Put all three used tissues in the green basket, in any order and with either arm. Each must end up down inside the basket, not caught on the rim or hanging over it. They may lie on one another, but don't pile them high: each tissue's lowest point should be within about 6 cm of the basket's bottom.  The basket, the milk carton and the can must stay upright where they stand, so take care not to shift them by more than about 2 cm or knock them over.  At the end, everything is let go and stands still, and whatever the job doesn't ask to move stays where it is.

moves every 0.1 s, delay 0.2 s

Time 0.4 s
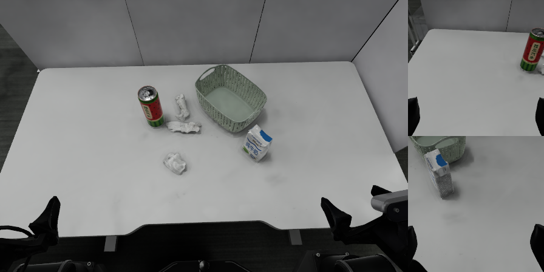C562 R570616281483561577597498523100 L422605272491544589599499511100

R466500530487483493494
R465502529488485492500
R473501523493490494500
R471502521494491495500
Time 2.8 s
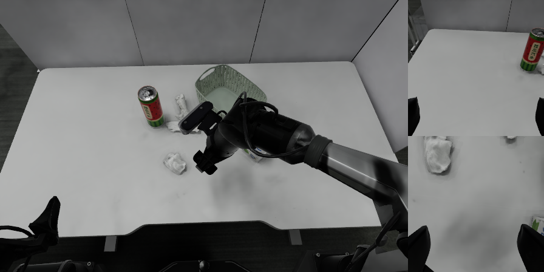C562 R506634310484596521567495574076 L422605272491544589599499511100

R465517503495499498500
R471514501496499498500
R476512500496500499500
R480510500497500499500
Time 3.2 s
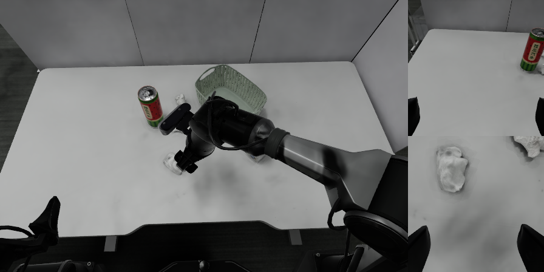C562 R495640312486598517565496576076 L422605272491544589599499511100

R482509500
R485508499
R487506498498500500500
R490504498
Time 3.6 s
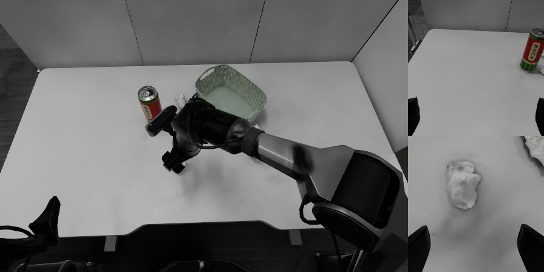C562 R488644313486598515565497576076 L422605272491544589599499511100

R491504499
R491504499498501500500
R491504498
R492503498497500499500
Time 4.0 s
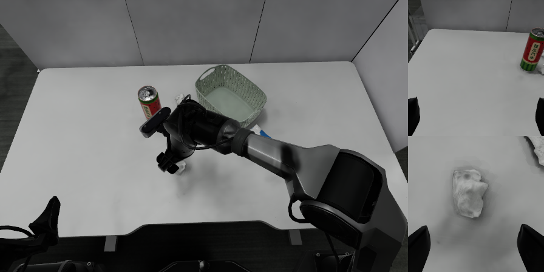C562 R484646313486598515564498577076 L422605272491544589599499511100

R495502497
R498501497
R499500497
R499500497
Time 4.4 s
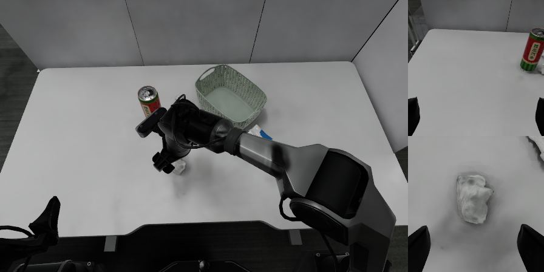C562 R482647313487598513565498576076 L422605272491544589599499511100

R499499498
R499499498
R500500498
hold
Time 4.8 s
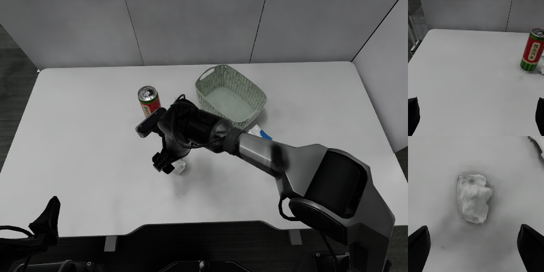C562 R482647313487598513565499576076 L422605272491544589599499511100

hold
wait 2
R499515502
R498529505
R496540507500499500500
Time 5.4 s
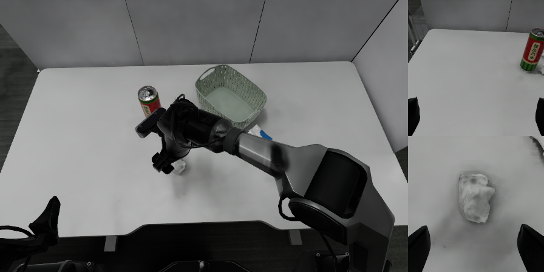C562 R482647313487598512565499576076 L422605272491544589599499511100

R494544509
R493537509
R494530508
R496522508
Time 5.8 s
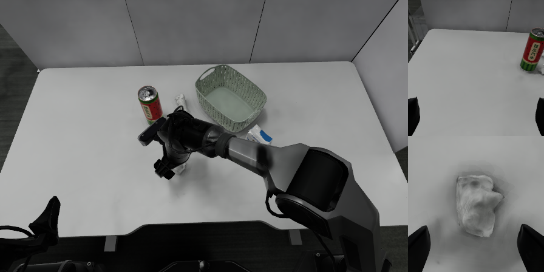C562 R481659313489599511564499577076 L422605272491544589599499511100

R497517507
R497512507
R498509506
R499506506
